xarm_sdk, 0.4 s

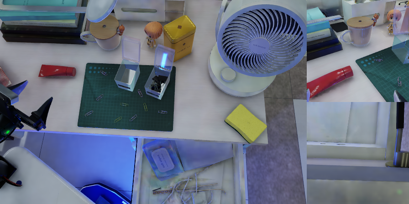R 154 -359 -52, 23 12 -97, 51 -86 1, 0. L 233 312 115, 97 6 -24, 5 -100 -2, 88. Camera 219 -117 735, 26 23 -94, 57 -82 -5
right.set_servo_cartesian([153.7, -359.4, -51.6, 179.3, -15.1, 30.8])
right.set_gripper_position(0)
left.set_servo_cartesian([233.0, 311.8, 114.6, -174.8, -76.2, -2.0])
left.set_gripper_position(850)

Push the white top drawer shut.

right.set_servo_cartesian([152.4, -354.7, -53.5, 180.6, -15.8, 31.0])
left.set_servo_cartesian([233.0, 311.7, 114.8, -174.7, -76.2, -2.1])
